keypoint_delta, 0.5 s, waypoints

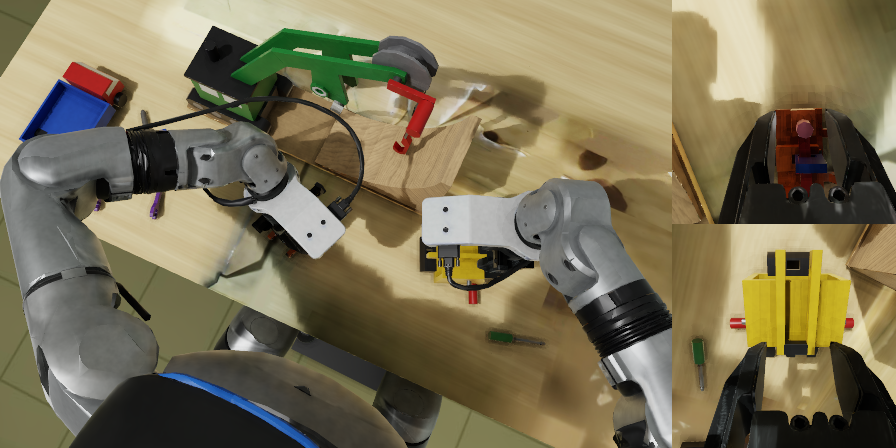R 175 619 110, -18 98 1, 4 -1 100, 43. L -30 680 128, 38 85 -37, -69 0 -72, 33. Camera 712, 0 98 21, 100 0 0

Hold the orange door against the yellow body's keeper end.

R499516500503500494503501503 L500514498496501497502501504
